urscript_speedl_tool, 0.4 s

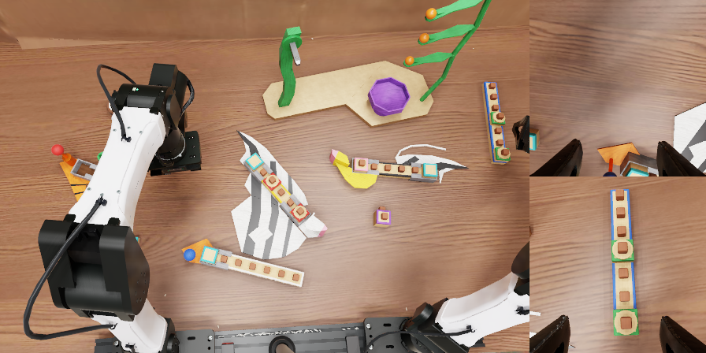R 553 739 374, 6 78 62, 99 1 -12, 56. L -172 743 291, -1 100 -1, 99 1 15, 47. Camera 888, 0 94 34, 100 0 0

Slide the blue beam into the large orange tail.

speedl(in_tool([-0.064, 0.006, 0.088, 0.00, 0.09, -0.01]), a=5) # right
rq_move(106) # right
speedl(in_tool([0.038, -0.104, 0.000, -0.02, 0.01, 0.22]), a=5) # left
rq_move(130) # left
